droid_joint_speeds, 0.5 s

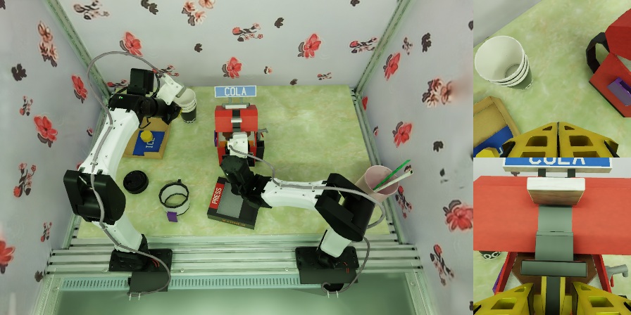R joints 58 95 50 27 54 13, 340 -16 209, 98 5 -18, 6 -100 3, 24. L joints -9 99 96 -48 18 24, 441 181 253, 53 -40 -75, -62 -78 -3, 0. Camera -158 -15 985, 49 0 -87, -1 -100 -1

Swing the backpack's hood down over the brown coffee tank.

[0.00, 0.11, -0.08, 0.22, 0.01, -0.03, 0.77, -0.08, 0.06, 0.22, -0.15, 0.06, 0.07, 1.00]
